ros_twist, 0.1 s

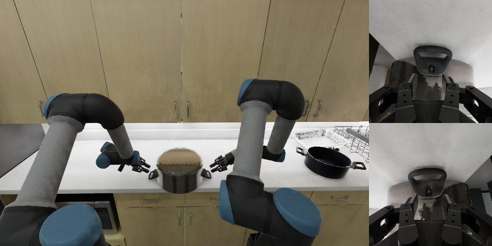R 578 -221 70, 3 84 -54, -100 7 5, 41. L 609 205 71, -9 -83 -55, 100 -7 -5, 41. Camera -300 39 800, 91 -8 -41, -8 -100 0

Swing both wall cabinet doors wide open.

right_twist: {linear: {x: -0.009, y: -0.016, z: 0.059}, angular: {x: 0.00, y: 0.00, z: 0.00}}
right_gripper: {position: 0.022}
left_twist: {linear: {x: -0.011, y: 0.012, z: 0.063}, angular: {x: 0.00, y: 0.00, z: 0.00}}
left_gripper: {position: 0.022}
